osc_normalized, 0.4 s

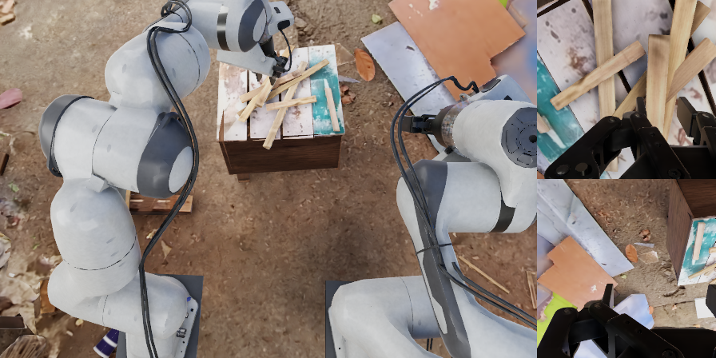R 345 -320 639, 48 -1 -88, 1 100 0, 88. L 577 14 404, -13 -14 -98, 37 91 -18, 36. Camera -37 -22 1402, 32 2 -95, 4 -100 -1

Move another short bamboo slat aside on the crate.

[0.000, 0.000, 0.000, 0.000, 0.000, 0.000, -0.99, -0.010, -0.012, -0.081, 0.000, 0.000, 0.000, 0.19]
